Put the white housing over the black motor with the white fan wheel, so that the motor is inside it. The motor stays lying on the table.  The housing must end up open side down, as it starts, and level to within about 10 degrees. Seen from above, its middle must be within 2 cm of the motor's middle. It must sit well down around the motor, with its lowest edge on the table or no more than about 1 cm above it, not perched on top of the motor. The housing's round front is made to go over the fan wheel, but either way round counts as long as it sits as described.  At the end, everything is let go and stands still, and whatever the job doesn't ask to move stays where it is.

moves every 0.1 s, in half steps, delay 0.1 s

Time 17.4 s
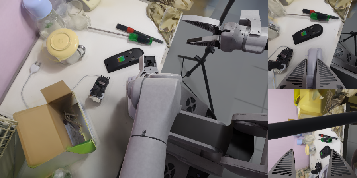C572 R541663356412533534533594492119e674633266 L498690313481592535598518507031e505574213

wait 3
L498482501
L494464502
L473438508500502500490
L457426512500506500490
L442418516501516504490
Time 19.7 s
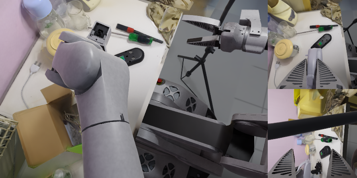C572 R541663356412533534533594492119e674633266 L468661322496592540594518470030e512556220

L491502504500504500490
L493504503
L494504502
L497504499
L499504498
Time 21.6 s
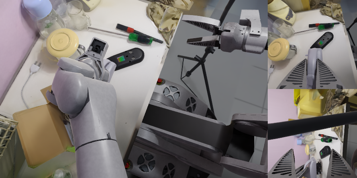C572 R541663356412533534533594492119e674633266 L467675323499589546593518468030e508565217

L495534498e492530495
L494526496e493526492
L497528493
L497524493
L495516498
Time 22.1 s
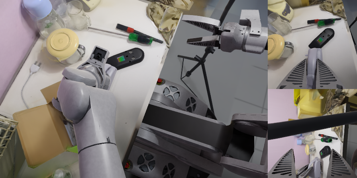C572 R541663356412533534533594492119e674633266 L467683322499589546593517468030e506571217

L493512498
L493508498
L495508498
L495508498
L493510498
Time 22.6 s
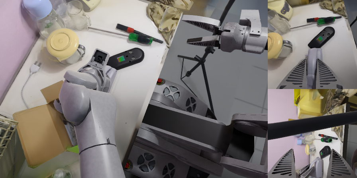C572 R541663356412533534533594492119e674633266 L466685321499589546593517468030e506573217

L493510498
L496506500
L496502500
L496500500
L496500500
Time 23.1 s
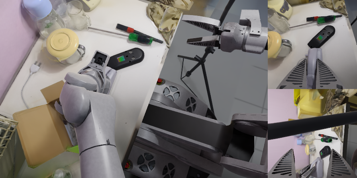C572 R541663356412533534533594492119e674633266 L466687321499589546593517468030e506574217

L496500500
L496500500
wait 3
L498500501500500500526
L498500501500500500526
L500500500500500500524
L502500499500500500505
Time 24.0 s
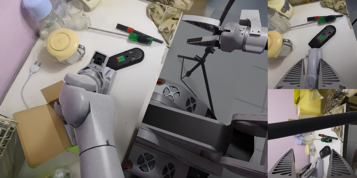C572 R541663356412533534533594492119e674633266 L465687321499589546593518469052e505574216

hold
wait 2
L500482494
L501464487
L500436477500500500540
L501418470500500500540
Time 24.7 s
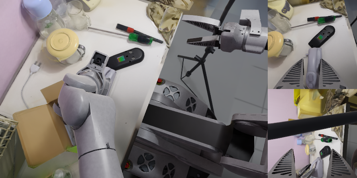C572 R541663356412533534533594492119e674633266 L466683319499589546593518469062e506572214

L497414471501500502540
L498418473501500502530
L499448485500500500520e505486474
L499476496502500499508e501500487
L502502495
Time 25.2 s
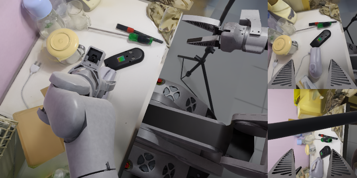C572 R541663356412533534533594492119e674633266 L465667314498589546593519468117e508563207

L504502499
L503498503
L503498503
hold
hold
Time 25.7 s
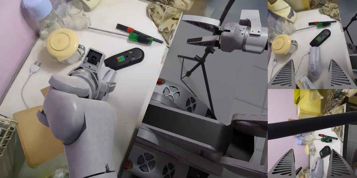C572 R541663356412533534533594492119e674633266 L466668313498589546593518469118e508564206

hold
hold
hold
hold
hold
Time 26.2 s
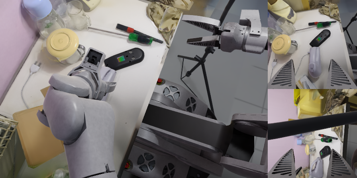C572 R541663356412533534533594492119e674633266 L466668313499589546593518468118e508564206

hold
hold
hold
hold
hold
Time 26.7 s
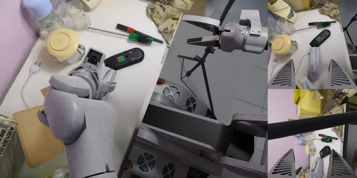C572 R541663356412533534533594492119e674633266 L466668313499589546593518468118e508564206

done
